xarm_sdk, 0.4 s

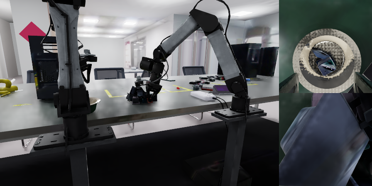R 309 -43 23, 3 26 -96, 99 -17 -1, 15. L 286 291 146, 19 -26 -95, -79 -62 1, 68. Camera -446 277 237, 92 -32 -22, -33 -94 0
right.set_servo_cartesian([308.8, -42.9, 22.9, -179.4, -15.3, 80.2])
right.set_gripper_position(129)
left.set_servo_cartesian([286.1, 290.5, 145.9, 179.5, -18.7, -51.8])
left.set_gripper_position(586)

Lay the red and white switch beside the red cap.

right.set_servo_cartesian([309.9, -42.8, 78.6, -179.3, -15.1, 80.1])
right.set_gripper_position(0)
left.set_servo_cartesian([289.8, 279.5, 146.8, 179.4, -18.6, -52.5])
left.set_gripper_position(534)
